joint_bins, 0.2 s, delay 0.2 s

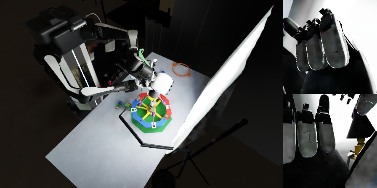R joints -25 -117 91 -153 -67 -81, 461 132 363, 59 -52 62, -58 -81 -13, 90, tips 35 125 70, 36 9 77, 23 74 8, 39 72 -5, 53 72 -17. L joints -21 -109 105 51 88 31, 540 115 341, -11 -13 -99, 92 37 -15, 23, tips 31 -97 71, 31 -47 73, 20 -74 9, 32 -73 -5, 47 -73 -20. Camera 792 -290 1024, -36 40 -84, 74 67 0

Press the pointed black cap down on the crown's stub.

128 128 128 128 128 128 255 128 128 128 128 128 128 128 128 128 128 128 128 128 128 128 130 130 125 128 128 126 0 128 128 128 128 128 128 128 128 128 128 128 128 128 128 128
